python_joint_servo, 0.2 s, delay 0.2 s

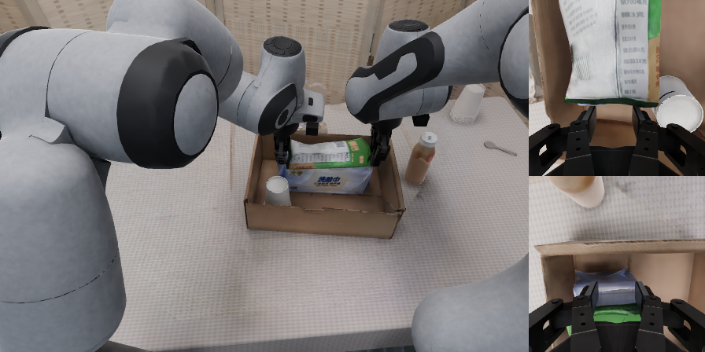R joints -23 12 24 -131 -7 141 61, 527 -244 135, -1 0 -100, -99 17 1, 40. L joints -17 22 -9 -119 13 149 19, 562 -22 129, 16 -2 -99, -97 17 -16, 40. Camera -112 44 825, 65 -2 -76, -7 -100 -3
right.servo_j([-0.406, 0.210, 0.413, -2.286, -0.129, 2.465, 1.058])
right.gripper.move(0.040)
left.servo_j([-0.295, 0.380, -0.164, -2.080, 0.221, 2.598, 0.330])
left.gripper.move(0.040)

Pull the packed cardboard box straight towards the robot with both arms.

right.servo_j([-0.413, 0.185, 0.403, -2.327, -0.125, 2.495, 1.044])
left.servo_j([-0.268, 0.356, -0.170, -2.121, 0.212, 2.624, 0.363])
